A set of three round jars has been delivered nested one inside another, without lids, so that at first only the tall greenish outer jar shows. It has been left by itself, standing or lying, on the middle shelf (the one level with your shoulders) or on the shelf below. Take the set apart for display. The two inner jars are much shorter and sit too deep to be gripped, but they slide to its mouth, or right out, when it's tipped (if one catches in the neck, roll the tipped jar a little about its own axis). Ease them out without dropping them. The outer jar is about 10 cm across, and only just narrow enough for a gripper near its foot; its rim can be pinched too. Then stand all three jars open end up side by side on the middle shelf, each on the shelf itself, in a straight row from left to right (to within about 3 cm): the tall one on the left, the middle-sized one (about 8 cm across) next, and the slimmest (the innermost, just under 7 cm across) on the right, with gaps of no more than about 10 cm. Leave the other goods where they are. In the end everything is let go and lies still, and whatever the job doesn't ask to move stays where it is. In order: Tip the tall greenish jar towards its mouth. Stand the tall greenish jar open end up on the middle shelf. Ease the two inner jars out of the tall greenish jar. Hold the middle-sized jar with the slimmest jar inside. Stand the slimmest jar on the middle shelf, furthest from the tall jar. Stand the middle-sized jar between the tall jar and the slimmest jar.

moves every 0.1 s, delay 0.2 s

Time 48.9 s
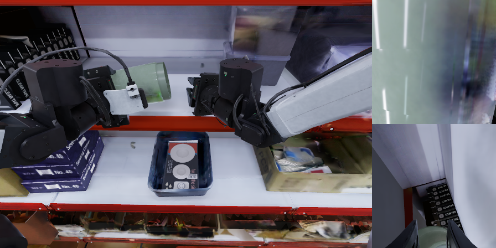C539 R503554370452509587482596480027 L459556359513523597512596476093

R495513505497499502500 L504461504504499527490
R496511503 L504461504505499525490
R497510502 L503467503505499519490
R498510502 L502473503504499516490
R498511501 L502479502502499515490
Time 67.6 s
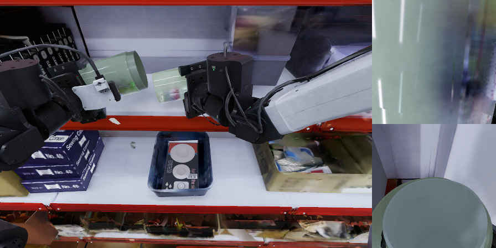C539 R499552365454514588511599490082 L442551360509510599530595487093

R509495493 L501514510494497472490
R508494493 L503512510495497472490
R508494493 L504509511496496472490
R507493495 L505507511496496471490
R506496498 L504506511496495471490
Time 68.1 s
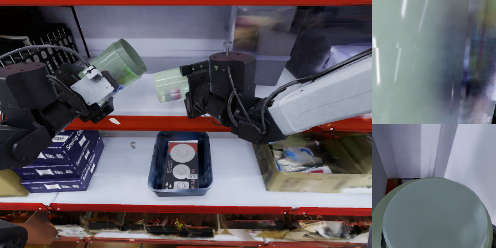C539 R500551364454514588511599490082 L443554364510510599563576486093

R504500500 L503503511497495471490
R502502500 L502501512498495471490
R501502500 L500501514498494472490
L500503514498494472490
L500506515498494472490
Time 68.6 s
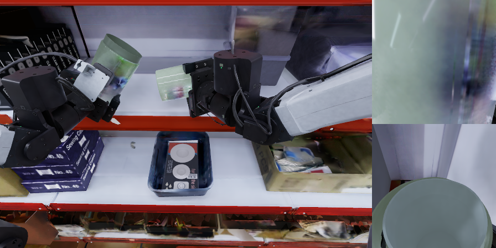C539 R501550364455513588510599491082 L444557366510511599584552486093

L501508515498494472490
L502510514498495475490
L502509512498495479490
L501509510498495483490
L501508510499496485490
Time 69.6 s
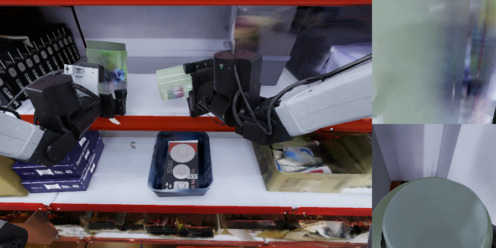C539 R502550364456513589510599490082 L446562371508509599600503492093

L499504506499497498490
L499502505
L499502505
L500502505
L500502505
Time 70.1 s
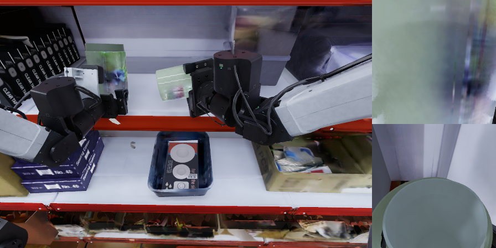C539 R501550364456513589510599490082 L446564372508509599600497493093

L499501504
L499500503
hold
hold
hold
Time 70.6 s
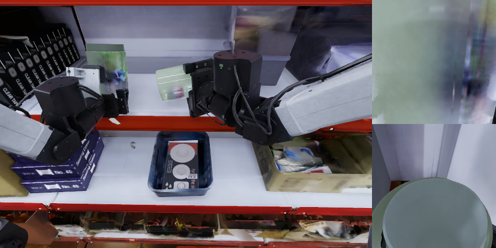C539 R501550364456513589510599490082 L446564373506509599600497495093

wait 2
L500502500
L500504500
L500508500
L500512499
L500513498
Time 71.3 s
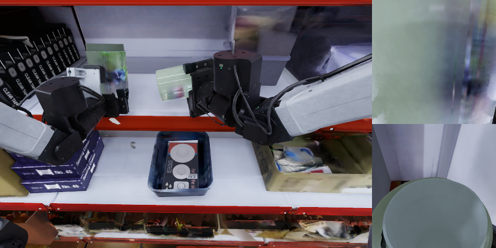C539 R501550364456513589510599490082 L446564373505508600600497495093

L500514497
L499512496
L499511495
L499510495497501501514
L499510495498501501507
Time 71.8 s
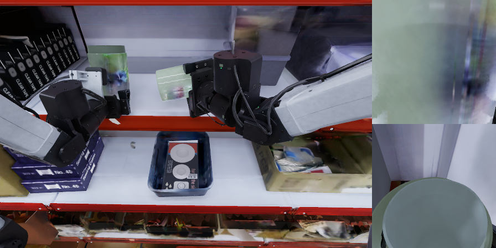C539 R501550364456513589510599490082 L446566374505507600600497495093

L499510495498501501506
L499512495496500501500
L498513495496500502500
L498510496497500501500
L499506497
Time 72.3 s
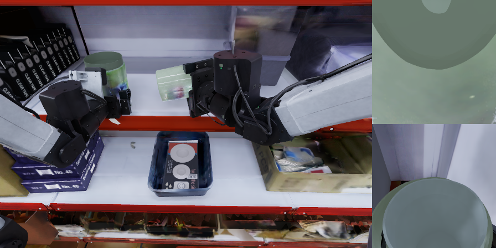C539 R501550364456513589510599490082 L446566374505507600600497495098

L499503498
L499500497
L499498495
L499492487
L498487479
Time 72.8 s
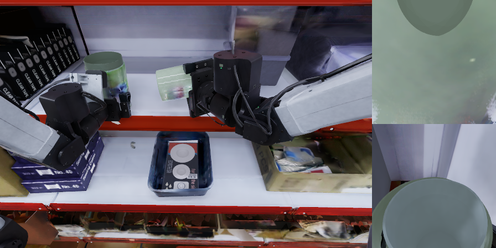C539 R501550364456513589510599490082 L446567373505508600600498495098

L499480470
L498474464504499497500
L497477470504499497500
L501480476504498491500
L506486479502498486500
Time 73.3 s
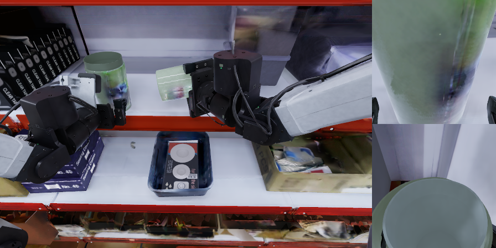C539 R501550364456513589510599490082 L446565362507512599600500493098

L511489483501499479500
L512488488501498474500
L513490492500497472500
L514492493499497470500
L514490494499497469500
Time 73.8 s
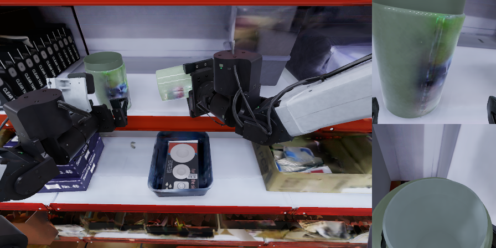C539 R501550364456513589510599490082 L452562354511510599598480491098

L514488495499497469500
L515487496499497469500
L516486498499497469500
L518484499499497468500
L519481500500497467500
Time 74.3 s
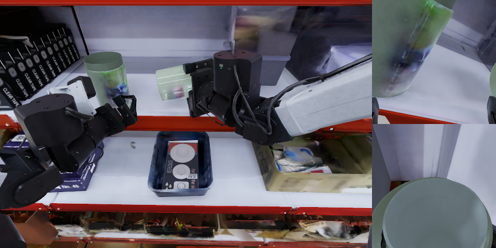C539 R501550364455513589510599490082 L459562350515510598588452492098

L520478500501497467500
L519479500501497467500
L519480499500497467500
L519480499499497467500
L519480498500497467500
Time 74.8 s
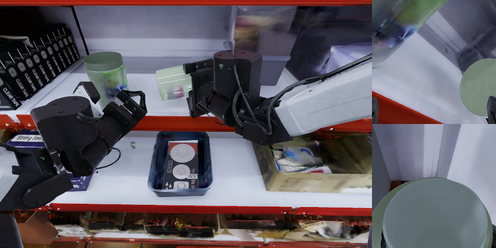C539 R501550364455513589510599490082 L468561348518508598565424495098

L519479498500497467500
L518481498499497468500
L518481498499497467500
L519480498499497467500
L518482498499498469500
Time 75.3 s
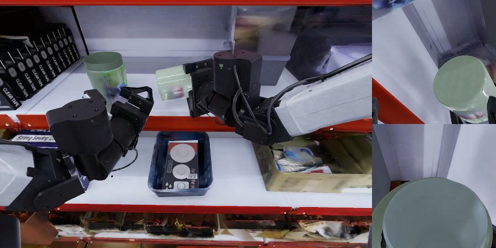C539 R501550364455513589510599490082 L477558346520505598535406497098

L513483499499498475500
L511484500500498478500
L511484500500498480500
L511485500500498482500
L511485500500498482500
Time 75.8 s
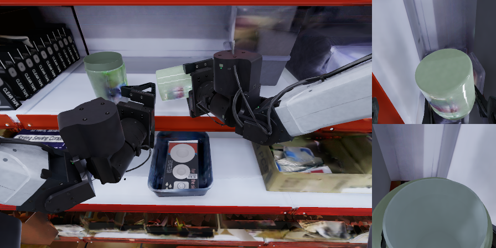C539 R501550364455513589510599490082 L482557344521502598512401500098

L508485501501498485500
L509486501500499485500
L509486500500499485500
L510486500501499486500
L507487501501499489500
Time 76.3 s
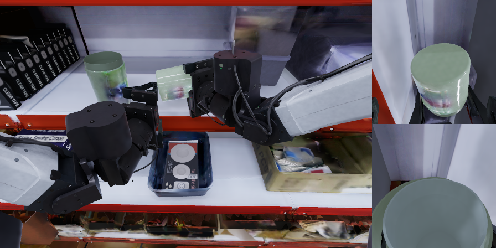C539 R501550364455513589510599490082 L485556343520501598498400502098

L505488502501499492500
L504487502501499493500
L504487502501499494500
L504487502501499494500
L504488502501499495500
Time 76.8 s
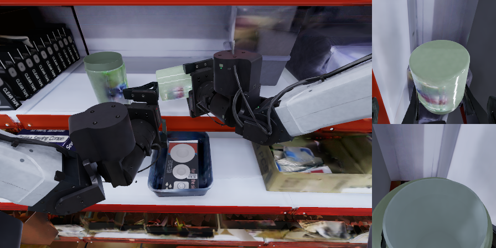C539 R501550364455513589510599490082 L486556343520500598492400502098

L503491501501499496500
L501495500
L500497500
L500498500
hold
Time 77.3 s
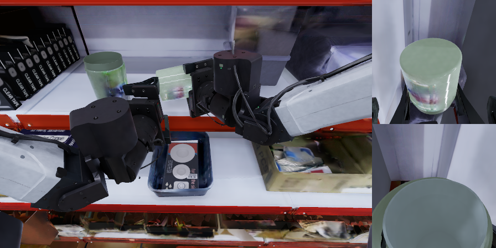C539 R501550364455513589510599490082 L487553343519499598487401501098

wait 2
L503500509
L505501517
L509503530
L510505539500502500500
L509503528500504500500
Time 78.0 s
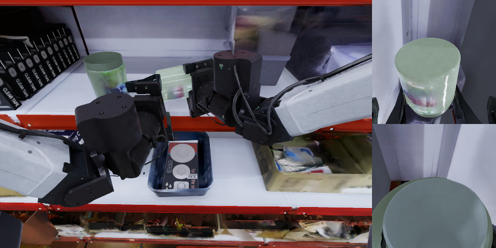C539 R501550364455513589510599490082 L488552346518498598487401501098

L510502525500505500500
L510501526500505500500
L509503528500504500500
L508505523500504501500
L506505514499504501500
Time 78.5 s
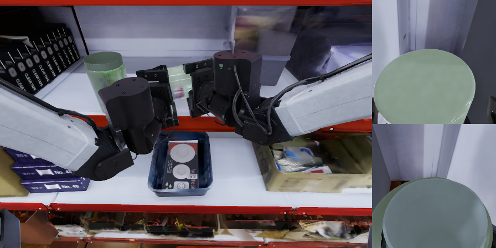C539 R501550364455513589510599490082 L490552358517498599486401500098

L505504507500503501500
L503503504500503501460
L502504503500502501460
L501502503500502500460
L501502503500502501460
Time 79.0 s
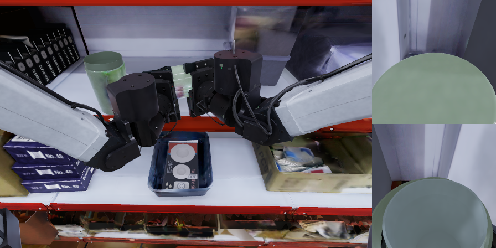C539 R501550364455512589509599491082 L492553362519499598486401501081

L501502503500502501460
L501502502
L500502502
R499500500500499499517 L499502501
R498500499500499499517 L499502501
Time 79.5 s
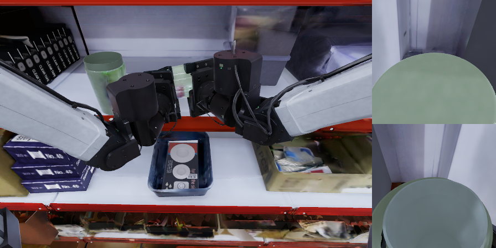C539 R502550364457513589509599490082 L492553363521498598486401501081

R498500499500498499515
hold
L500498498
L500498498
R501498501 L500498499
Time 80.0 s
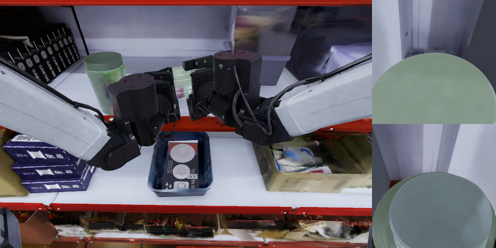C539 R501550364455513588510599490098 L492554363521499598487401502081

R502498501 L500498499
R508497502 L497498498
R513496503 L494499498
R523495503500500501500 L489499498
R534494505 L485500497
R532498509497500509460 L484498499500501504490
R524505511495499515460 L486493500500502508490
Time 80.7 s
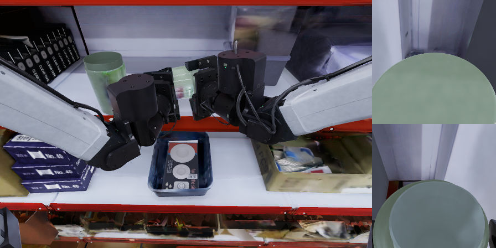C539 R505550365455514588511599489098 L491554363520499598488401502081

R514515512492498521460 L490491501500504512490
R507522512489497523468 L492491501500504513490
R502526508489497517481 L495492501501504509490
R501525505489497514495 L497490501501504509490
R502519505491498514500 L498488502501504511490
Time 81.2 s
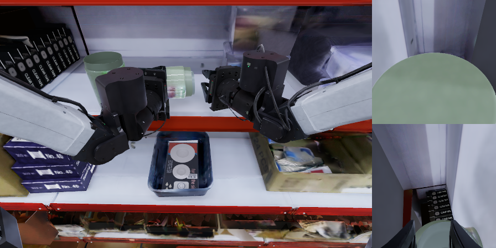C539 R513553370453510588490598484027 L487554365522504598501400504081

R503515504493499510500 L500483502501503513490
R503514502494500506500 L503476502503503514490
R503510500496500504500 L504472501503502514490
R504508501497501503500 L503473501503502514490
R504508501497501502500 L502477500503502509490
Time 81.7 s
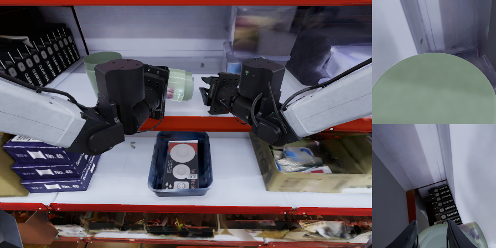C539 R513555371450509586481596478027 L487553365524513596522403508081

R504509501497501501500 L502478500503502508490
R504507501 L503479500502501510490
R503505501 L503479500503501508490
R501502501 L502477500504501507490
L501479499503501506490
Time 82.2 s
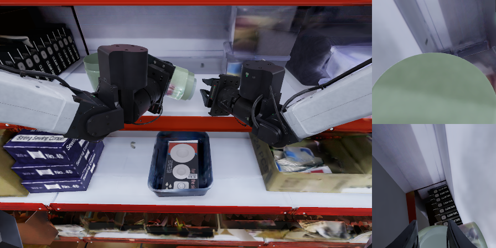C539 R513557372450511586479595476027 L487551366523517596536407508081

L500482499502500504490
L500482498503500501490
L500483498503500499490
L500485498503500498490
L500485498503500498490
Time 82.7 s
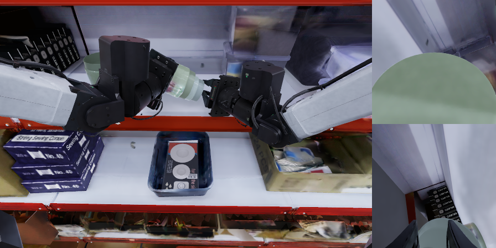C539 R514557372450511586479595476027 L488549366523519595544411507081

L500485498503500498490
L500487498502500498490
L500491499
L500497500
hold
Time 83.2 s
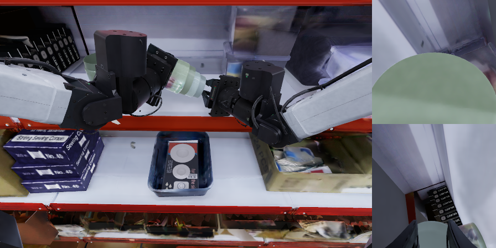C539 R514557372450511586479595476027 L488545366523516596543410505081

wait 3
L499502500500499499490
L498502500500499498490
L496505500500500496490
L495506500500500493490
L494512499500500492490
L493520497498500492490
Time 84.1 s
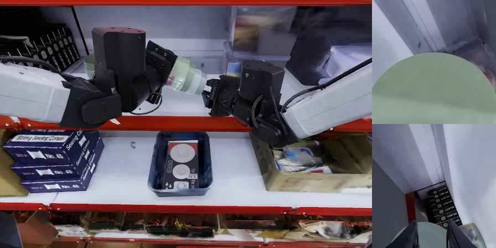C539 R514557372450511586479595476027 L488543366523514596541409504081

L492525497497501491490
L491526498497501490490
L490528499497501489490
L490531500496501489490
R502499499 L490534500495502489490
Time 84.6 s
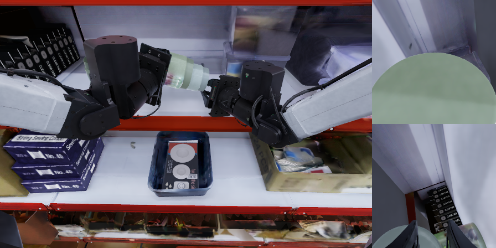C539 R514557372450511586479595476027 L486543365524507597527404500081

R504499499 L490537500495502489490
R507497491 L492535500495502490490
R511495483 L494533500494503492490
R512489473502500497540 L495530499495503493490
R509482468504501495540 L495528499496502492490
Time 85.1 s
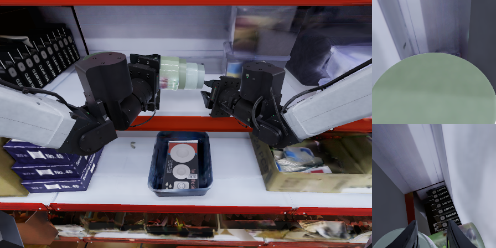C539 R515558370450512586480595475027 L483548365524500597509400498081

R506480467508502489540 L500528498495502492490
R503482467509502484526 L503528498494502494490
R506489479507504486514 L502524498495502496490
R501492484507504488500 L500522498495501498490
R497497486506504489500 L499522498495501500490
